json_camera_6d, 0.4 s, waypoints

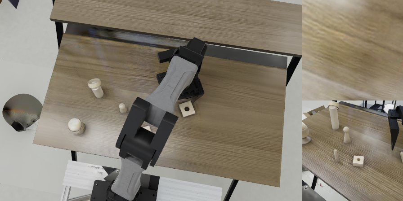R 101 10 968, -1 28 96, 96 -27 9, 74. Camera 969, 0 -26 -97
{"arm": {"position": [0.101, 0.010, 0.968], "rotation": [-0.280, -0.924, 0.262, 0.960, -0.266, 0.088], "gripper": 0.074}}

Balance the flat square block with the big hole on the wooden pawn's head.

{"arm": {"position": [0.116, 0.030, 0.962], "rotation": [-0.337, -0.908, 0.248, 0.942, -0.322, 0.098], "gripper": 0.074}}
